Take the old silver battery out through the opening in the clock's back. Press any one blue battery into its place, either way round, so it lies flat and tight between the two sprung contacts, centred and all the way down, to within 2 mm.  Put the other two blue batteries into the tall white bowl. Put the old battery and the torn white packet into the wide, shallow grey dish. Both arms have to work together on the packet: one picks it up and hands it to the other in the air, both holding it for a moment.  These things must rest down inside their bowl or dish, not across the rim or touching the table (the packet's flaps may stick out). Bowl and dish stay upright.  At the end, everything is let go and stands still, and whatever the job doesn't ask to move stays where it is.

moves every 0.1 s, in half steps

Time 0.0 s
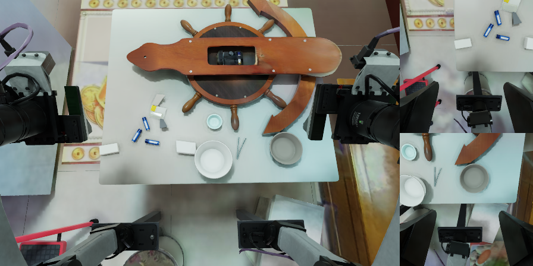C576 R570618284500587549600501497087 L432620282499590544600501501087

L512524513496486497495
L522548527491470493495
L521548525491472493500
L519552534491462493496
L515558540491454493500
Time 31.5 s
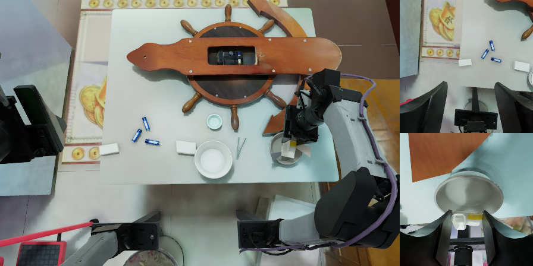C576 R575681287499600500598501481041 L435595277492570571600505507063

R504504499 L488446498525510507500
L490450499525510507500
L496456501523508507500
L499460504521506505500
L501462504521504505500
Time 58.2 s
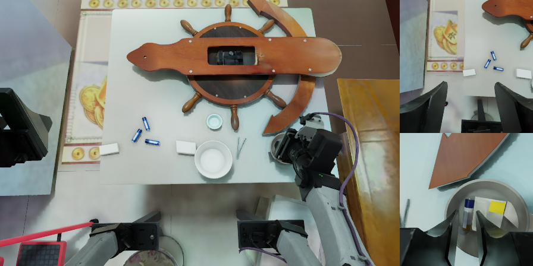C576 R570688286498575566597518483022 L433588277493561579600508503063

R502498500
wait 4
R502468500
R502436500
R484412500500494498500
R466398502502488498500
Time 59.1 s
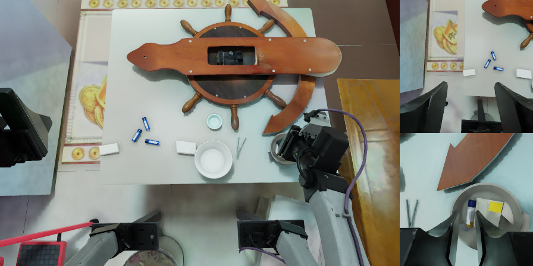C576 R570681287498574568597518483022 L433588277493561579600508503063

R437434494496476499500
R417472483492470499500
R425496480490472499500
R425496484494472499500
R426490490497470496500
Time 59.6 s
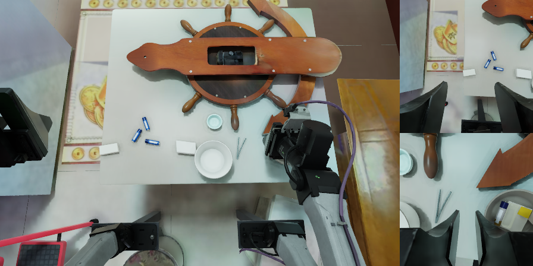C576 R554674288484573566598517505022 L433588277493561579600508503063

R429488493499472496500
R429488495501472496505
R425486500501470496505
R432486503503472496500
R429484509503470496500
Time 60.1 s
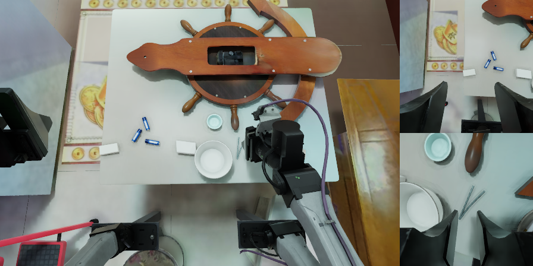C576 R537674285471574561595516526026 L433588277493561579600508503063

R423482514505470495500
R428478520508470497500
R424476520512468496500
R420476523512466496500
R422476522512468498500
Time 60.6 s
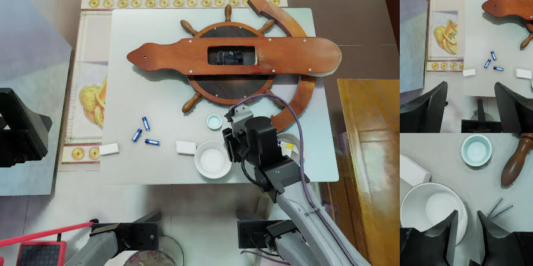C576 R522674285461575553588514545026 L433588277493561579600508503063

R418476523512468498500
R416476521514468498500
R408476520512466498500
R406476520512466498500
R406476522512466498500
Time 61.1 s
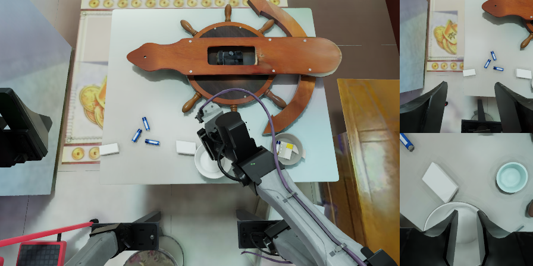C576 R506674286452574546577511563026 L433588277493561579600508503063

R406478520512466500500
R403478517512464500505
R401480515510464501505
R399480513508462501500
R399480511508462501500
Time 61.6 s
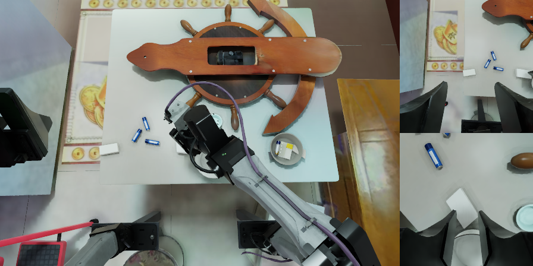C576 R488672288444573539563507577030 L433588277493561579600508503063

R398484505506460501500
R403488501504460499500
R407502498504458497500
R416516493501458496500
R430526487499460494500
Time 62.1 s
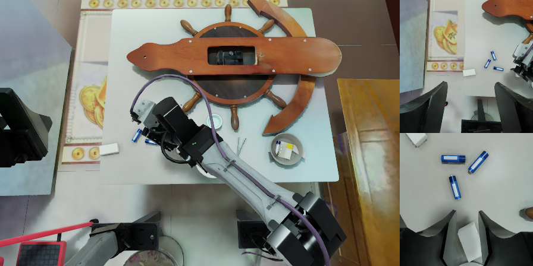C576 R469672291436571530545503590030 L433588277493561579600508503063

R456520486497470494500
R468522486497474494500
R474524489497476496500
R474530489497476496500
R476532487497478496500
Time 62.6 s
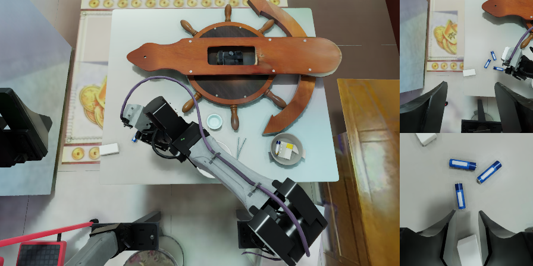C576 R465677290435573522534502594030 L433588277493561579600508503063

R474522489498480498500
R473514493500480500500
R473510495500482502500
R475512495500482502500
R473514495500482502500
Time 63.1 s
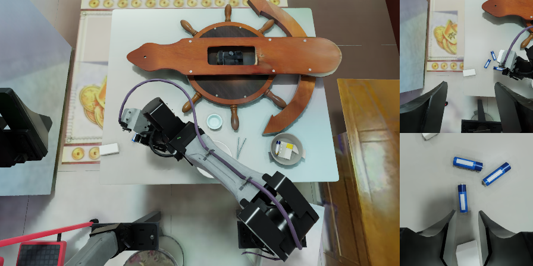C576 R463681289435574518528502596030 L433588277493561579600508503063

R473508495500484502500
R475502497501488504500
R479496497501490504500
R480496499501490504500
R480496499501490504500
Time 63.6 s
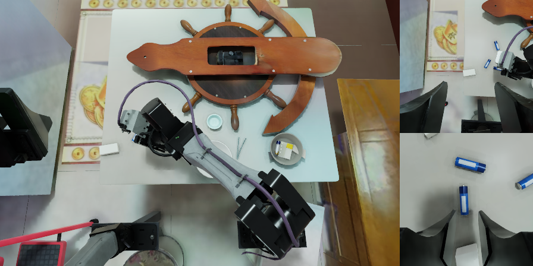C576 R462683289435574516525501597030 L433588277493561579600508503063

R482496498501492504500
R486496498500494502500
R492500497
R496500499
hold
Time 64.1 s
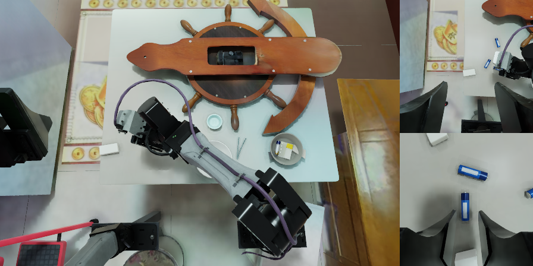C576 R460682289433573514522501598030 L433588277493561579600508503063

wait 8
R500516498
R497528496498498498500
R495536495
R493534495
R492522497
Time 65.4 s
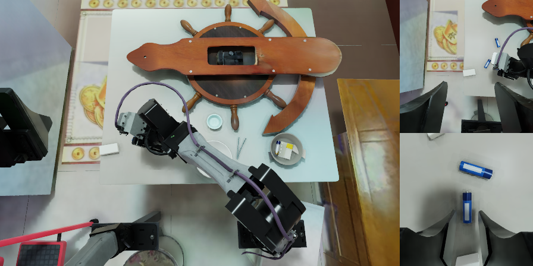C576 R460686288435575512521503598030 L433588277493561579600508503063

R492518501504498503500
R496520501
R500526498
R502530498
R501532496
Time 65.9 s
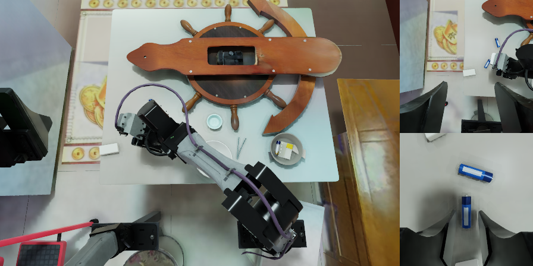C576 R459688288434574513521502598030 L433588277493561579600508503063

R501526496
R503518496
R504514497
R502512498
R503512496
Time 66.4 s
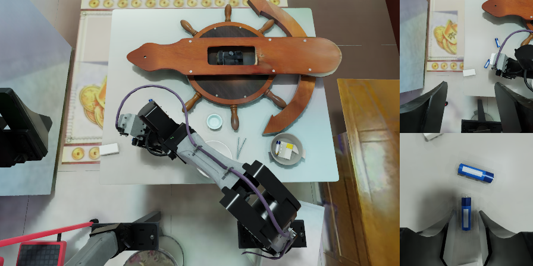C576 R458690288434574513521502598030 L433588277493561579600508503063

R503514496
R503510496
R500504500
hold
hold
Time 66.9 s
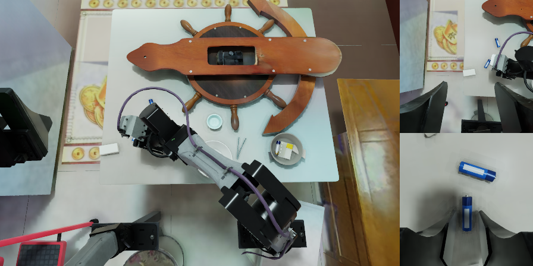C576 R459691288433573513521501598030 L433588277493561579600508503063

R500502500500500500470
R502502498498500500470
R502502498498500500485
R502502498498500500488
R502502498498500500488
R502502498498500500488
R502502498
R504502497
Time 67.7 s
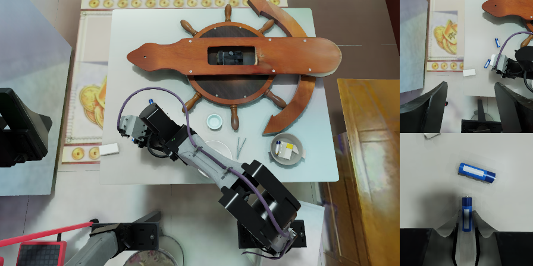C576 R458691288433573513520501598013 L433588277493561579600508503063

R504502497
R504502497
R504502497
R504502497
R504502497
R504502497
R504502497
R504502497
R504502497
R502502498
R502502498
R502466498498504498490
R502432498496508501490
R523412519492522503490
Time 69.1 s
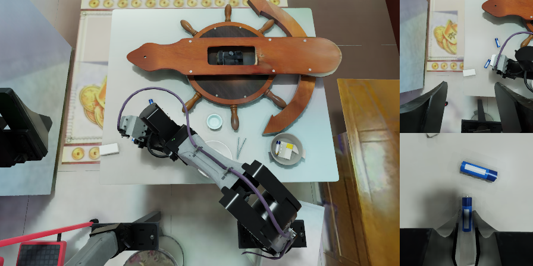C576 R459691287434574511521504598013 L433588277493561579600508503063

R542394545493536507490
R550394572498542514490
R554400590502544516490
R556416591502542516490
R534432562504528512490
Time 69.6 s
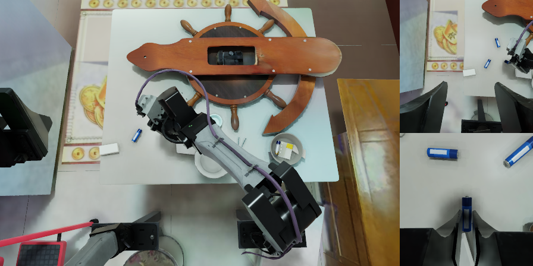C576 R472684297436574520543512590013 L433588277493561579600508503063

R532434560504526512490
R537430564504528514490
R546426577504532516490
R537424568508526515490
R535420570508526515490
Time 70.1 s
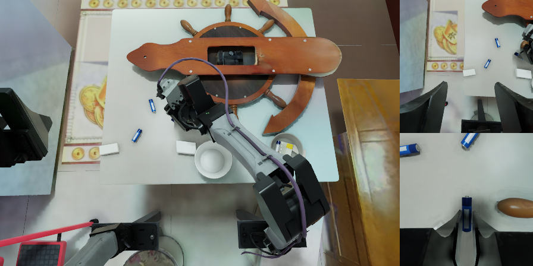C576 R483684306440575527557517580013 L433588277493561579600508503063

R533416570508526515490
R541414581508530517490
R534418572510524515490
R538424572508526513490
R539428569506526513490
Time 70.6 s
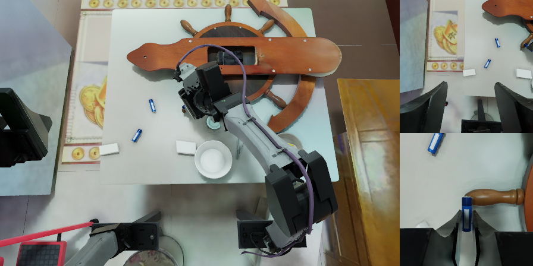C576 R492680316441573535568521570013 L433588277493561579600508503063

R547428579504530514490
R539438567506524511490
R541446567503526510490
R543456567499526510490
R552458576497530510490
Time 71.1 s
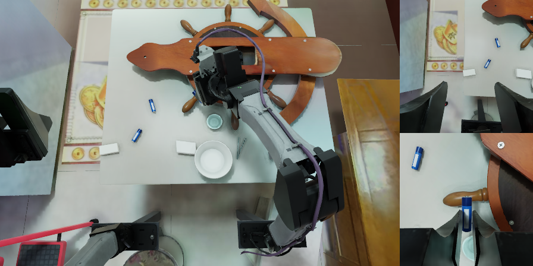C576 R501674326444571543577525558013 L433588277493561579600508503063

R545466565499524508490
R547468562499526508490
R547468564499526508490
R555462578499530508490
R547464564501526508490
